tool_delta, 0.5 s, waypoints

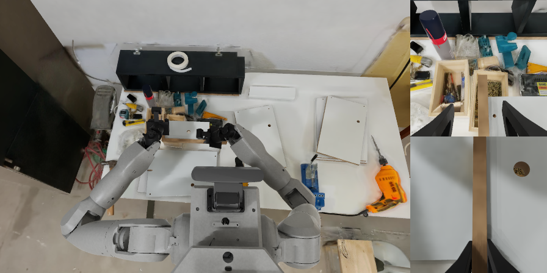R -8 1218 496, -56 82 13, 5 -12 99, 14. L -224 1160 581, 4 63 78, 100 0 -4, 49. Camera 1440, -1 92 39, 100 1 0

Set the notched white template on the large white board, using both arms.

R500500500500500500486 L497501525501499500490
